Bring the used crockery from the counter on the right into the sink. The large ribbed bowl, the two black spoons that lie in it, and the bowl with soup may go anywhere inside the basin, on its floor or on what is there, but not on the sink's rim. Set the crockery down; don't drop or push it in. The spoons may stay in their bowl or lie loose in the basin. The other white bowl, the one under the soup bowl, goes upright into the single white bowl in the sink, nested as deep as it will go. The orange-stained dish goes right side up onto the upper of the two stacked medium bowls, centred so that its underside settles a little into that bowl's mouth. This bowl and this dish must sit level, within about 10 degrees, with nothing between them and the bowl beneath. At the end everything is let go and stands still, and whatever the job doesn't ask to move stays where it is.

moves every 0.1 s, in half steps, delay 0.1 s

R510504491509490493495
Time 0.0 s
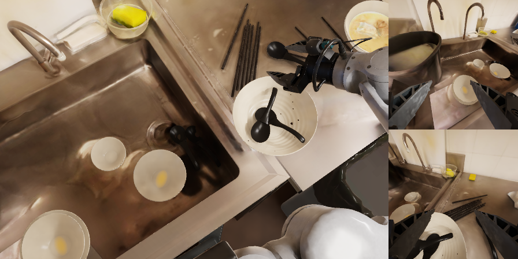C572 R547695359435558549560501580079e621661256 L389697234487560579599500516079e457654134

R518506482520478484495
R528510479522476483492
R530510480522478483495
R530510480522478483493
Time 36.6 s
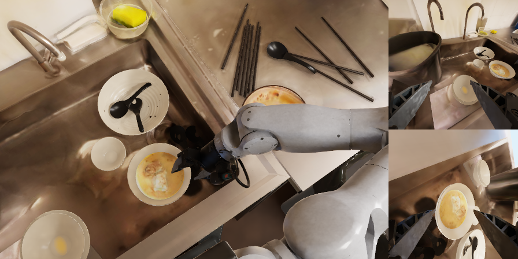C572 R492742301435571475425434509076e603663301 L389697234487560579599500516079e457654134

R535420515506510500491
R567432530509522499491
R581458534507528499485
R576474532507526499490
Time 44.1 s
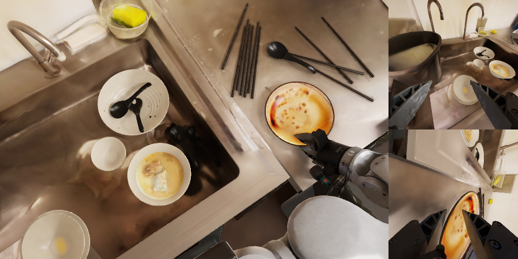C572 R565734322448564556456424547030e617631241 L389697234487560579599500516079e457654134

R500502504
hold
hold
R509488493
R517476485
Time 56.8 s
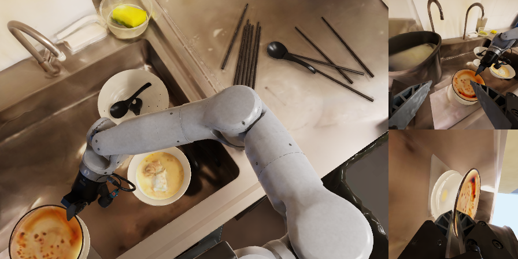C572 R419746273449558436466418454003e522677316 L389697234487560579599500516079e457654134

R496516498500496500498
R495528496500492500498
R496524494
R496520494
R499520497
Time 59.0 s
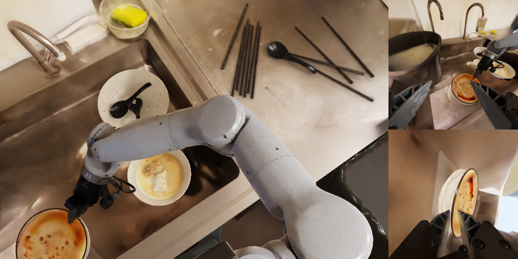C572 R418755273450556434469417453012e516678312 L389697234487560579599500516079e457654134

R516496520501500498506
R518490525
R528478538e522464524
R535466545e530454532
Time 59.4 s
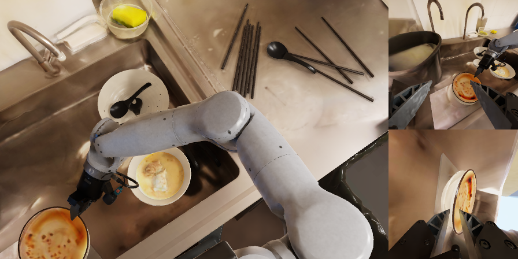C572 R421753276451556434469417453018e519676315 L389697234487560579599500516079e457654134

R530446543505500498527
R519424527503502499527
R512410518502500501540
R513412521502500501527
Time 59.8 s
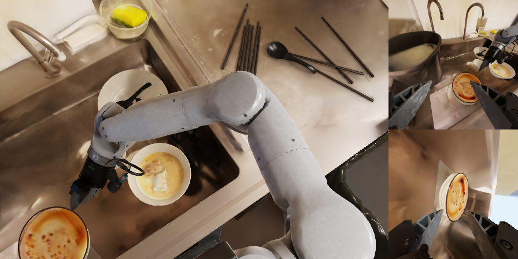C572 R425741281451557434468418453050e525666320 L389697234487560579599500516079e457654134

R513412521502500501522
R513414521502500501510e521428511
R507450514502500501505e508450506
R504486510
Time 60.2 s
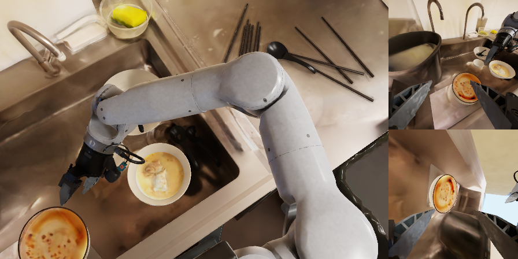C572 R427724284450556434468417454078e529655323 L389697234487560579599500516079e457654134

R506504502
R504504502
R503504503
R503504503
R503504503
R503504503
R503504503
R503504503
R503504503
hold
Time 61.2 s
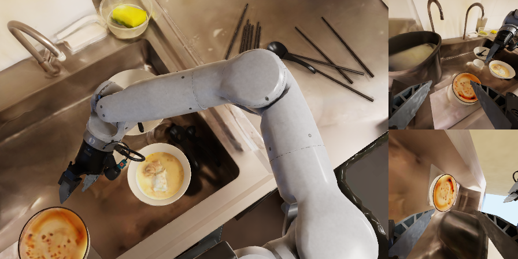C572 R427723285450557434468418453078e529653323 L389697234487560579599500516079e457654134

hold
hold
hold
hold
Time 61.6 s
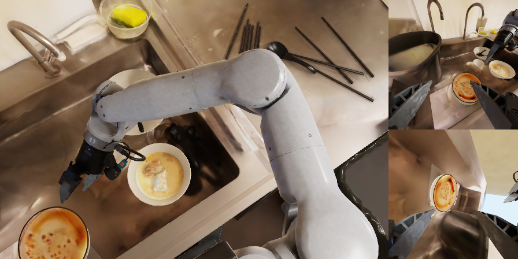C572 R428723285451557434468418453078e529653323 L389697234487560579599500516079e457654134

hold
hold
hold
hold
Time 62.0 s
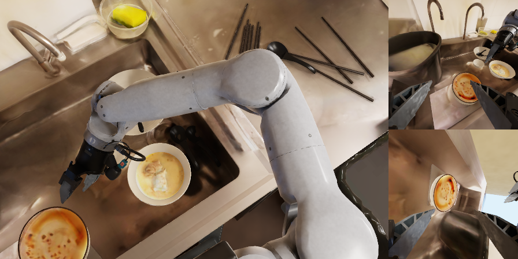C572 R428723285451557434468418453078e530653323 L389697234487560579599500516079e457654134

hold
hold
hold
hold
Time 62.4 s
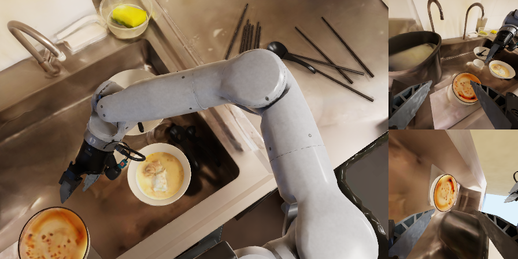C572 R428723285451557434468418453078e530653323 L389697234487560579599500516079e457654134

done
